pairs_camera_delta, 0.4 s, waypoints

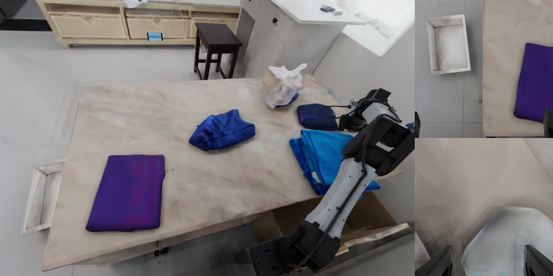R 660 -42 796, 43 26 86, 86 16 -48, 55. L -411 18 243, -22 13 97, 96 -16 24, 98. Camera 1011, 12 -58 -80

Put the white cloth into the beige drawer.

R: position x=-13 y=+11 z=+15 rotation rx=-0.5 ry=-1.7 rz=+0.5 grip=-48 | L: position x=+0 y=+0 z=+0 rotation rx=+0.1 ry=+0.0 rz=+0.0
